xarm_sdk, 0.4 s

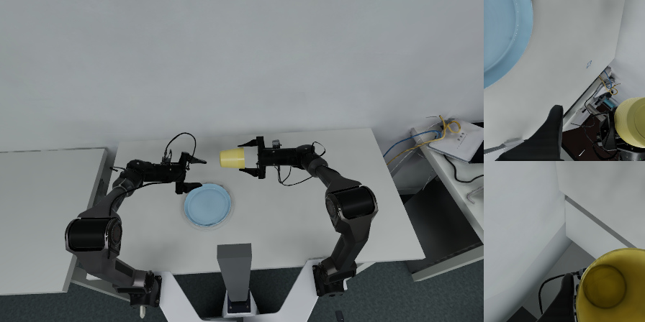R 373 -42 217, 30 88 -37, -77 0 -64, 73. L 337 108 192, 28 -78 -55, 66 -26 70, 78. Camera -160 -26 998, 55 -1 -83, -5 -100 -2
right.set_servo_cartesian([373.2, -42.2, 217.1, -119.9, 42.4, -40.1])
right.set_gripper_position(606)
left.set_servo_cartesian([336.6, 108.5, 191.8, 128.2, 26.4, 38.8])
left.set_gripper_position(649)

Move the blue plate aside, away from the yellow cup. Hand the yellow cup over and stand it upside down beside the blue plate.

right.set_servo_cartesian([374.2, -41.6, 220.9, -119.1, 42.5, -39.5])
right.set_gripper_position(548)
left.set_servo_cartesian([352.4, 72.5, 247.6, 118.7, 42.4, 39.7])
left.set_gripper_position(715)
